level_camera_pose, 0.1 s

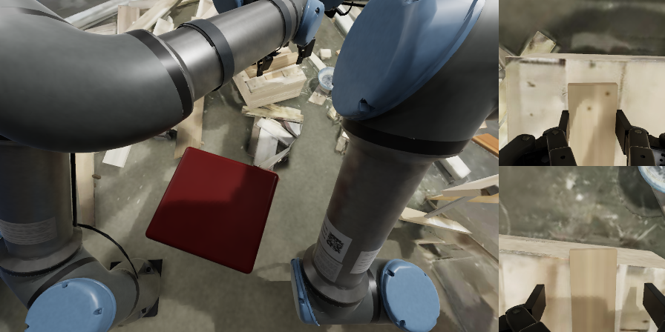R 165 531 619, -4 100 -4, 44 -2 -90, 87. L 37 532 555, -3 100 -3, -44 2 90, 44. Camera 647, 2 94 34, 100 -2 0
R541633405496600496544498410087 L509633389497600497456502590044

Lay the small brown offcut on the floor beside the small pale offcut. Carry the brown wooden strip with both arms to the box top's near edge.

R541634405496600496544498410087 L509633389497600496456502590004
